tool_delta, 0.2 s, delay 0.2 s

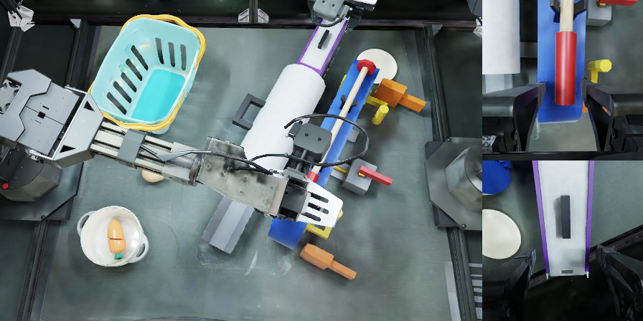R 197 752 624, -6 99 -12, -89 0 46, 69. L 95 700 196, 29 93 24, 88 -16 -44, 37. Camera 855, -1 93 36, 100 1 0

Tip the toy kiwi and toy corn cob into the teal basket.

R498499512500500500501 L503501497499502502501
